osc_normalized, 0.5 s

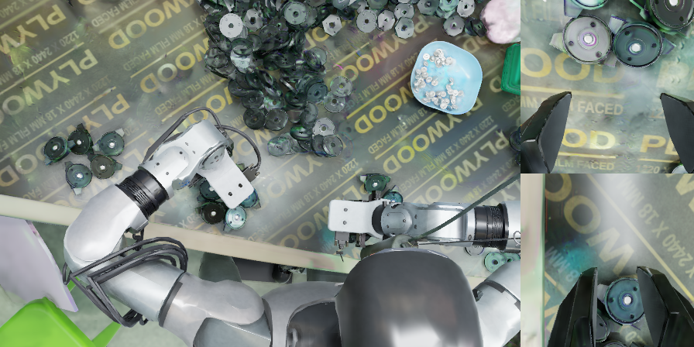R 147 -76 56, 0 33 -94, 100 -2 -1, 27. L 211 172 60, -10 -10 -99, -71 70 0, 67. Camera 130 207 874, 10 -15 -98, 9 -98 16

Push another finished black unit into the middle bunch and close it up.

[0.000, 0.000, 0.000, 0.000, 0.000, 0.000, 0.34, -0.012, -0.005, -0.147, -0.012, -0.006, -0.049, -0.96]
